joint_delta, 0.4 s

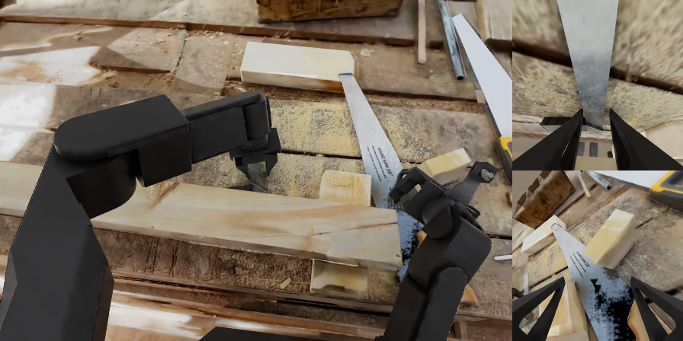R joints -7 -8 -10 -114 -8 -17 70, 438 -227 84, 76 2 -65, -33 -85 -41, 99. L joints 70 -14 -95 64 113 62 -69, 476 94 13, -29 -8 -95, 27 -96 0, 38. Camera 125 13 748, 43 10 -90, 13 -99 -6

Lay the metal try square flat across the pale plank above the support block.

L505497500505500502495462
